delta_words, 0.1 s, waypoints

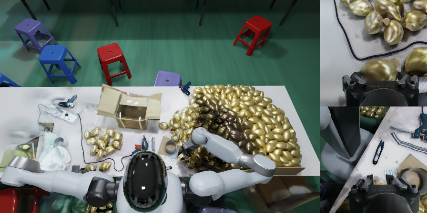R 129 1279 352, -36 91 -19, -45 0 89, 31. L -536 1395 302, 5 88 48, 100 0 -10, 84. Camera 1413, -1 85 52, 100 1 0

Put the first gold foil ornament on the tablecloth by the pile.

R left 1 near 1 tipaway 0 close 1 L left 1 up 2 tipaway 0 open 18
